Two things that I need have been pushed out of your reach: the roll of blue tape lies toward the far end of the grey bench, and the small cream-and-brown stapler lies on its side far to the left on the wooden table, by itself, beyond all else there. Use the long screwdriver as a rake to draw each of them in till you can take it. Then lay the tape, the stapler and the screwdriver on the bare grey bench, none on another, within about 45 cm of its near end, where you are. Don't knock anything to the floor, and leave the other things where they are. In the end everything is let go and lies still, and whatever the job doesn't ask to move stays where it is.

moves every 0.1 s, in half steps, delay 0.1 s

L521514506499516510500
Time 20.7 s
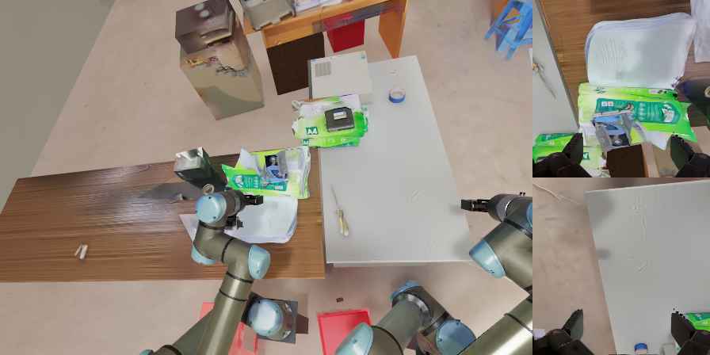C559 R609736336506588547401499514087 L425734361505587549401498513088

L544526511498534517500
L573546519497556530500
L584552521497564533500
L594558525496570537500
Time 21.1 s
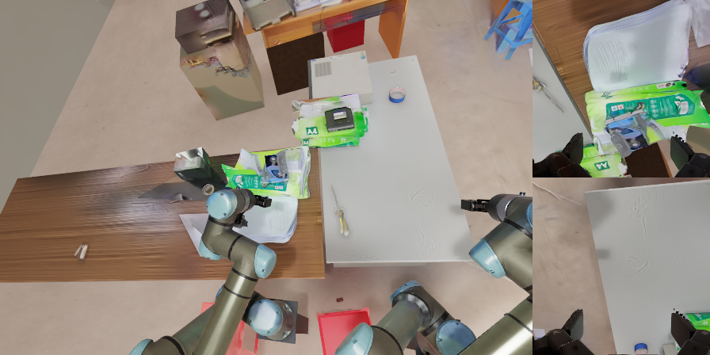C559 R609736336506588547401499514087 L436741363505589546410484541088

L593558527496570537500
L593560524496572537500
L591560522496572537500
L591562517496572537500
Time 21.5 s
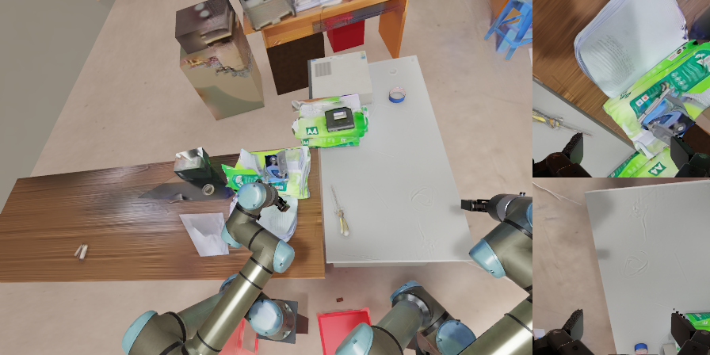C559 R609736336506588547401499514087 L453751368504591541444468576088

L588562514497572535500
L585566506497572535477
L582566503496572534477
L582570497496572534478
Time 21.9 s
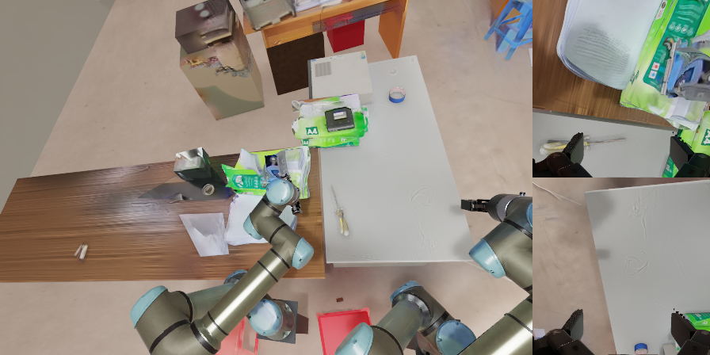C559 R609736336506588547401499514087 L469763369501593538492463592070

L579570494497574533495
L577574487497574533500
L576576483497574533500
L576580478497574533500
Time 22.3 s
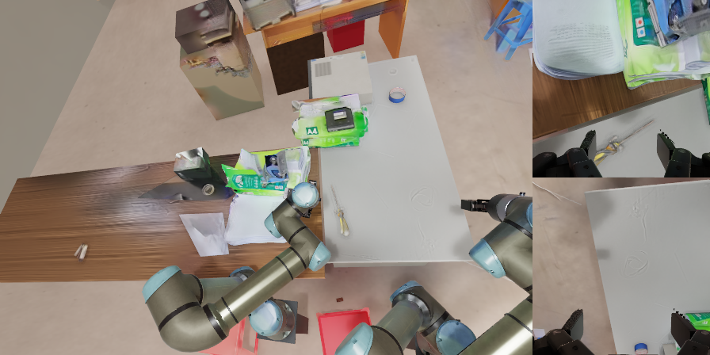C559 R609736336506588547401499514087 L483776367499594535542468585065

L573582475495574531500
L571582471495574531500
L570582469495574531500
L570580469495572531500
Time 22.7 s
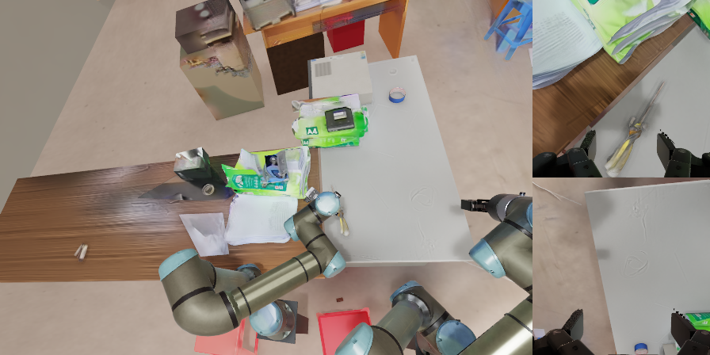C559 R609736336506588547401499514087 L497791362496594534581483556065

L568578471495572531500
L554564477497558524500
L542550482498544517500
L519524491499520507500
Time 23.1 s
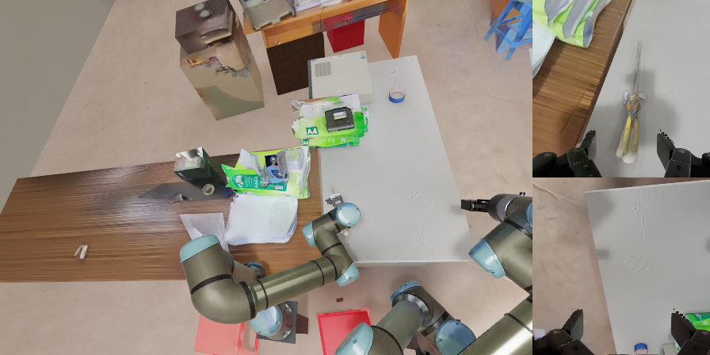C559 R609736336506588547401499514087 L507803358494594533598498521065

L508510497499508504500
hold
hold
hold
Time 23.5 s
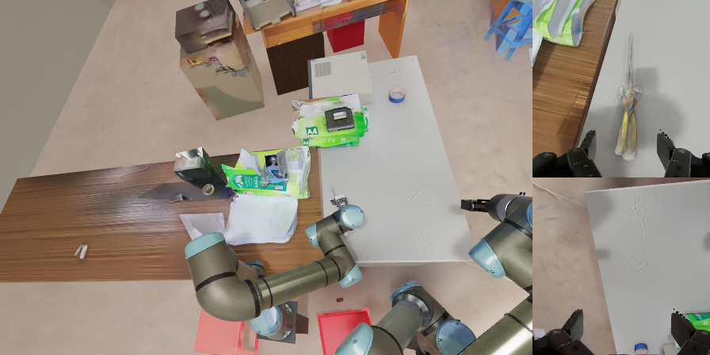C559 R609736336506588547401499514087 L508805357494594533598500518065

hold
L503522503514502502500
L506544503530502503500
L509574505550504508500
L510586507560502509500
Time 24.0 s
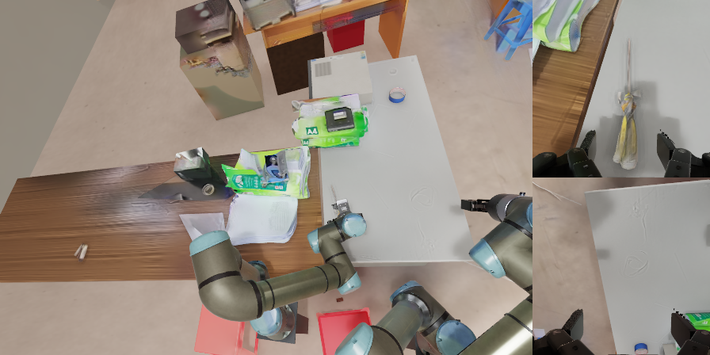C559 R609736336506588547401499514087 L509811358492587548599499517065

L510594507563504512500
L509590505561502511500
L507572504544502508500
L504556504531502505500
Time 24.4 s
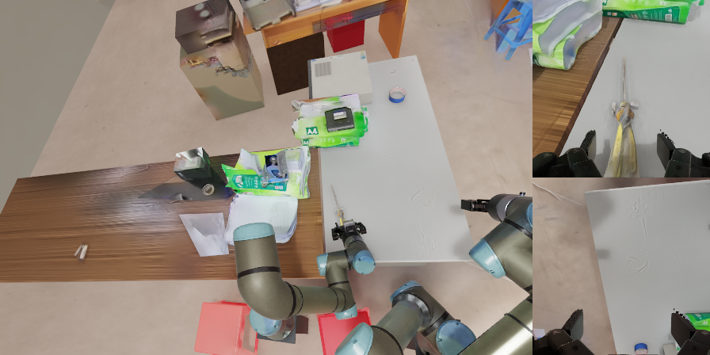C559 R609736336506588547401499514087 L511828359488563577599500515065

L502540504514502502500
L500536503507502501500
L500530503
L499530504
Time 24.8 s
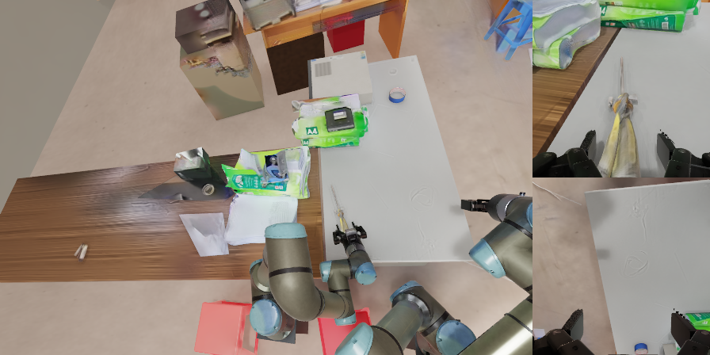C559 R609736336506588547401499514087 L511835360488558581599500514065

L499520504501500501460
L499510501501500501460
L500502500500500500460
L500500500500500500460
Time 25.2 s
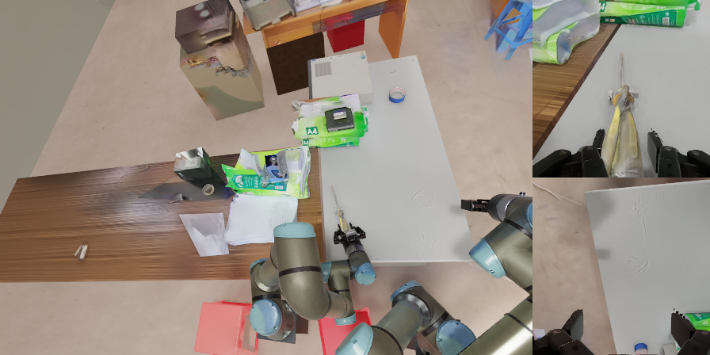C559 R609736336506588547401499514087 L511837360488557581599501514029

L500500500500500500471
L500500500500500500474
L500500500501500499474
L500500500500500500474
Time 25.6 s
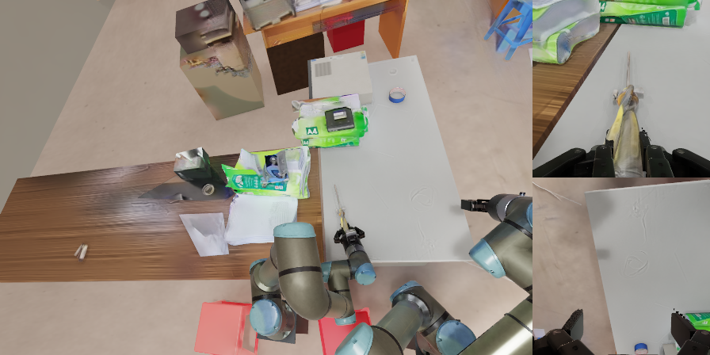C559 R609736336506588547401499514087 L511837360488557581599500514026

hold
hold
hold
hold
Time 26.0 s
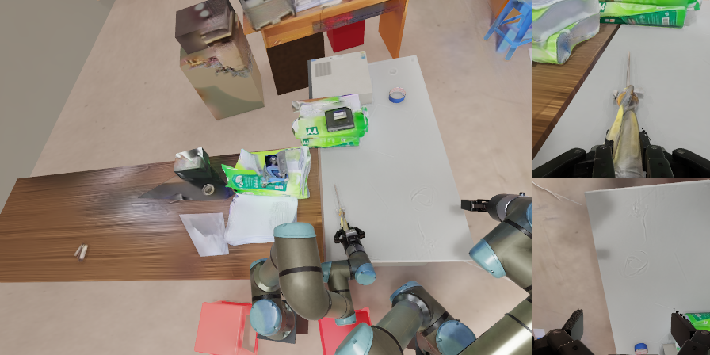C559 R609736336506588547401499514087 L511837360488557581599501514026

L500468500
L500434500
L499384501
L497362503
L474352514
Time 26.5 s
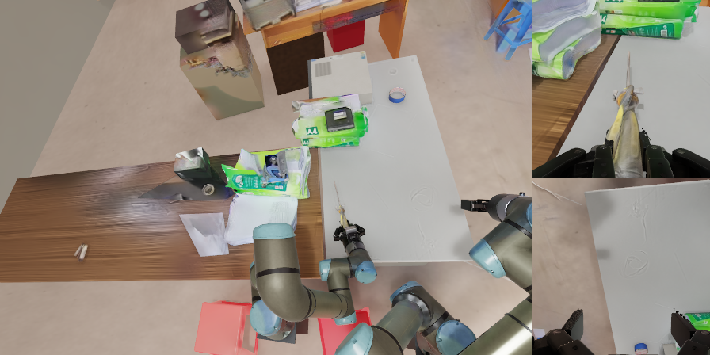C559 R609736336506588547401499514087 L510820360488557581599501514026

L451358526497502497490
L418378541
L400394549494504497490
L386408555494504500490
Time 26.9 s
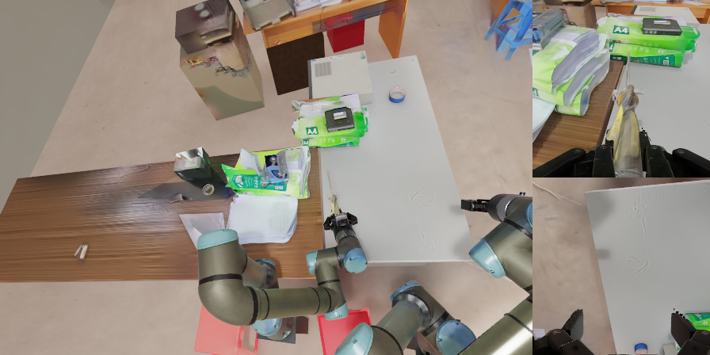C559 R609736336506588547401499514087 L498797367490559580599500513026

L386408555493504499490
L380414552
L377418549496498499490
L368428544496494499490
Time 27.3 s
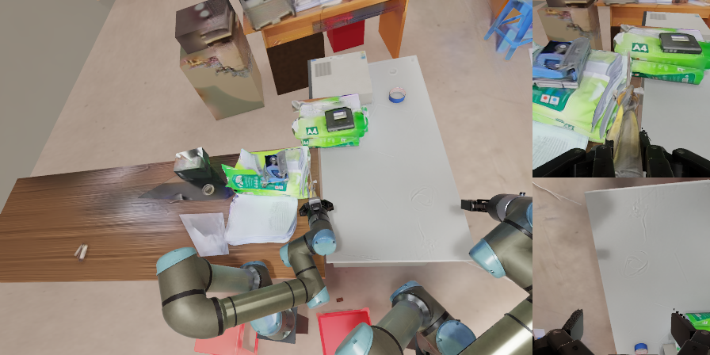C559 R609736336506588547401499514087 L476781376491562578599500511026

L363436542496490499490
L354450533497482500490
L352456529499478499490
L348470519499472499490
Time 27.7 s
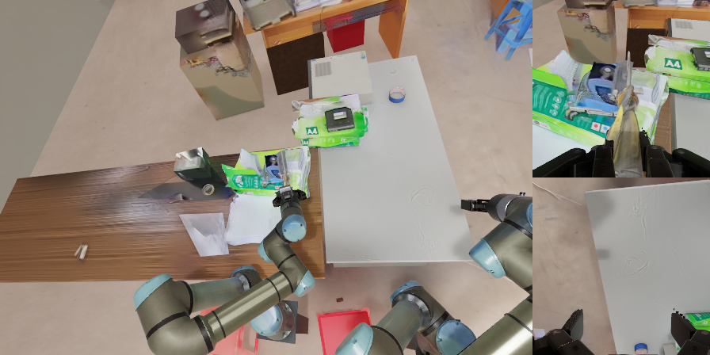C559 R609736336506588547401499514087 L450771383484564575598500521026

L343478515499470499490
L342488508500464500490
L342494505500462500490
L342498503500460500490
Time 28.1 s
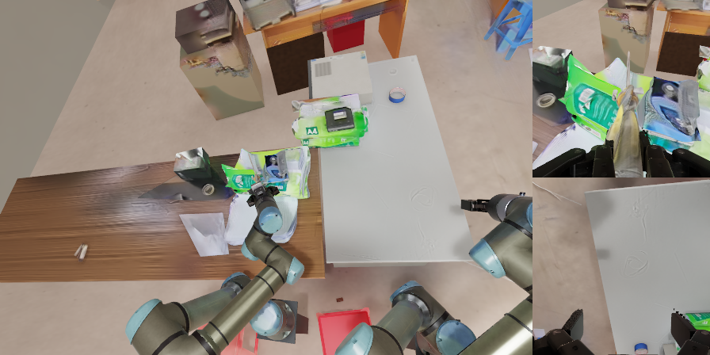C559 R609736336506588547401499514087 L421768385468564570591500541026

L340498504500460500490
L342500500500462500490
L343502498500464500490
L343506493500466500490
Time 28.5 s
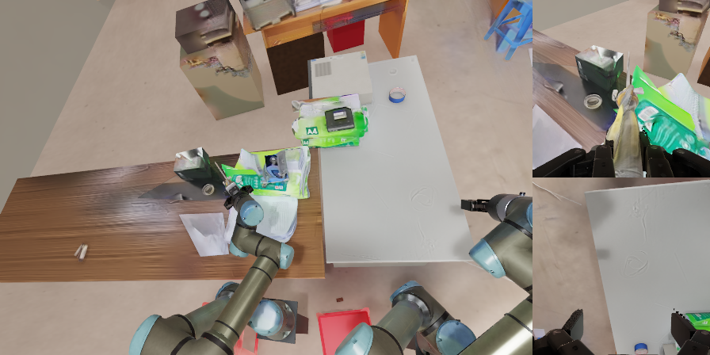C559 R609736336506588547401499514087 L392769385452565560578500562026

L343508490500466500490
L344512483500470500490
L345514478500472500490
L346520471500476500490
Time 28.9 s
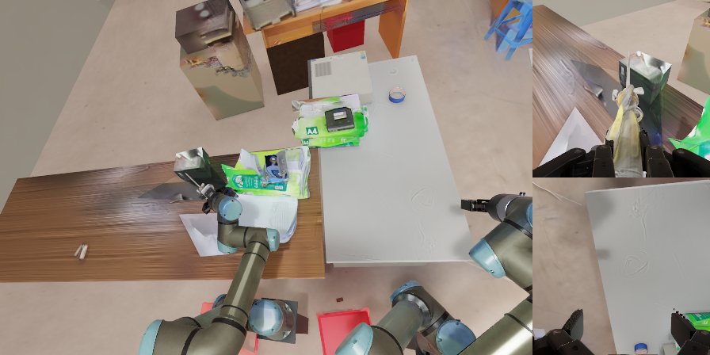C559 R609736336506588547401499514087 L363771382442565549565500576026

L347522467500478500490
L349528460500482500490
L351530457500484500490
L354534451499488499490
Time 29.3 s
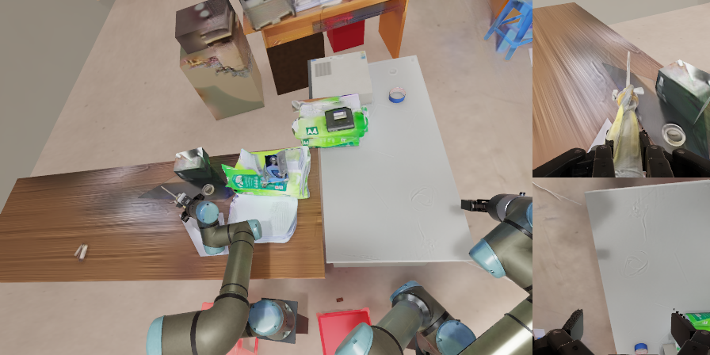C559 R609736336506588547401499514087 L336776375436565541554500584026

L357534448499490499490
L361538441499492499490
L362542440501494499490
L363544435
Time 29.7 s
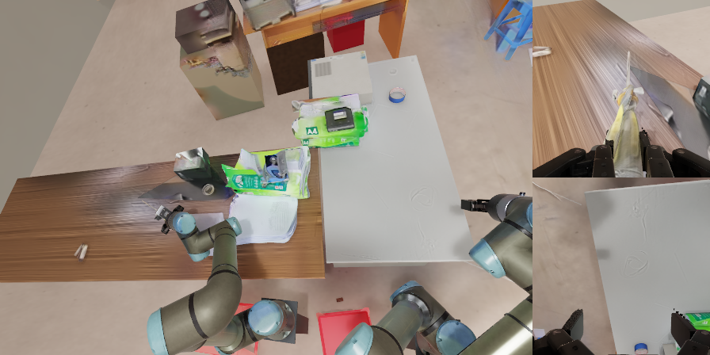C559 R609736336506588547401499514087 L310783365435566537550500587026

L363544435500496500490
L363544435
L363544435499496499490
L365546434
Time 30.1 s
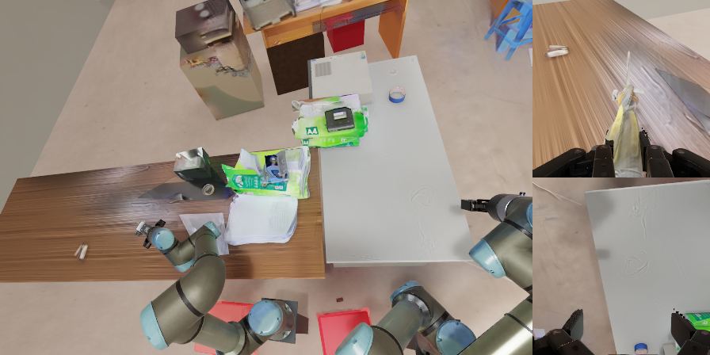C559 R609736336506588547401499514087 L285791353434566536548500588026

L365544434500496497490
L363546435
L363544435
L365546434499498499490
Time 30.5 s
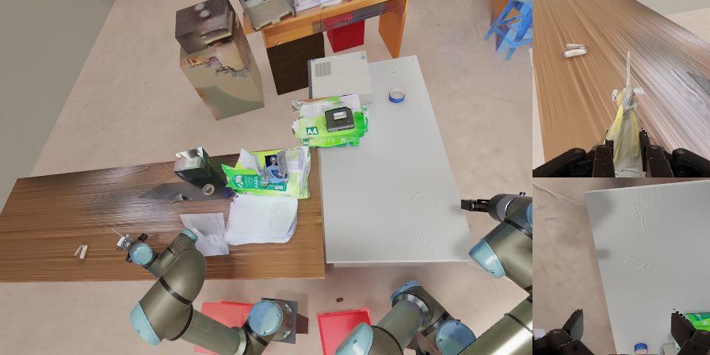C559 R609736336506588547401499514087 L260799341434567535547500588026

L365544434
L365546434499496499490
L365548434
L369546435499496499490
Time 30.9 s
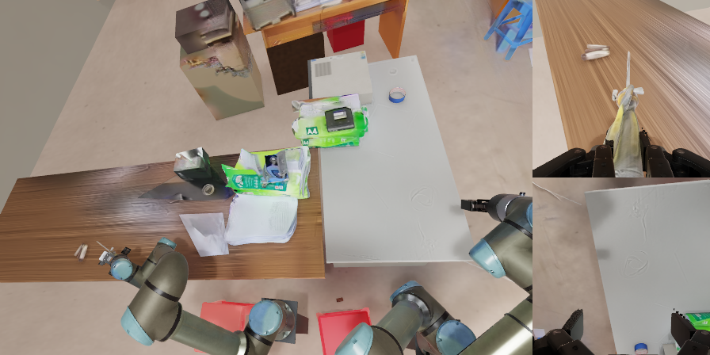C559 R609736336506588547401499514087 L235807330434568533545500589026

L372544438
L402534452
L427526464499498499490
L465514481
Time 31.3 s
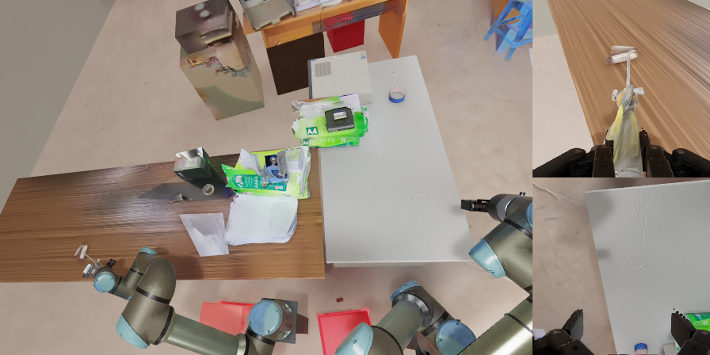C559 R609736336506588547401499514087 L216813320434568532544500590026

L484506491
hold
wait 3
L469510498501502501490
L439518495503504503490
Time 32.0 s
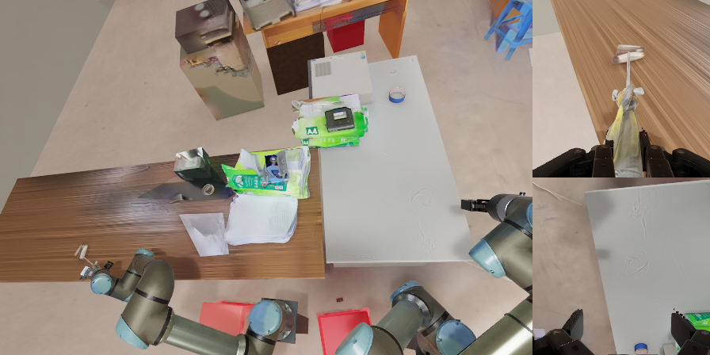C559 R609736336506588547401499514087 L213815319434568531543500590026

L394530494503508503490
L375536493502512504490
L358540494502512504490
L361542493503512506490
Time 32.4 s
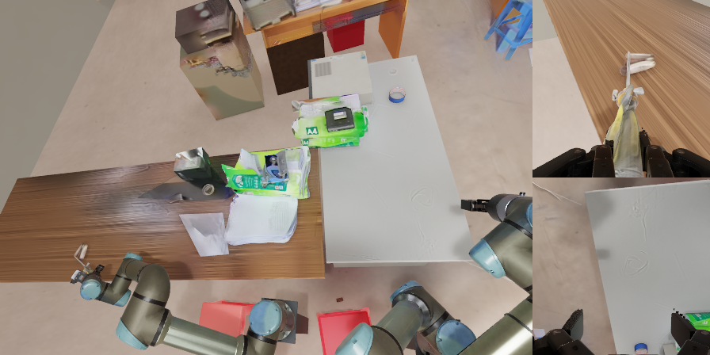C559 R609736336506588547401499514087 L191820318435566537549500587026

L387542501503508503490
L414544507501508501490
L441544519
L450546524
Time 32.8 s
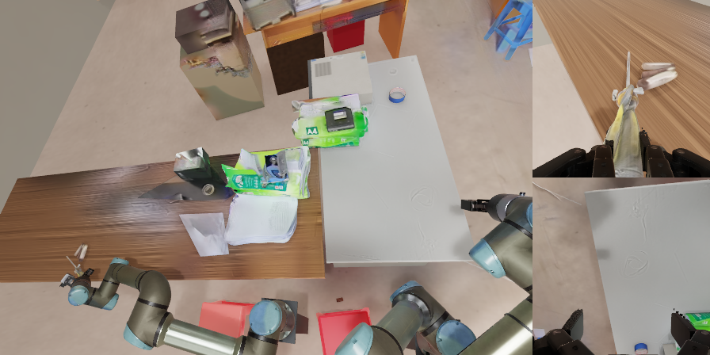C559 R609736336506588547401499514087 L173828319435565541553500585026

L467542535500506500490
L477540542500512500490
L504524548500526500490
L523512552500534500490
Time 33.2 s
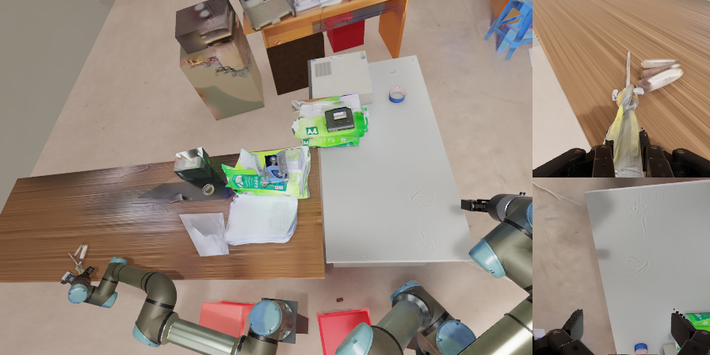C559 R609736336506588547401499514087 L169835325438565545559500581026

L541500550500540500490
L544498544501540501490
L558500543500550500490
L568492547500560500490
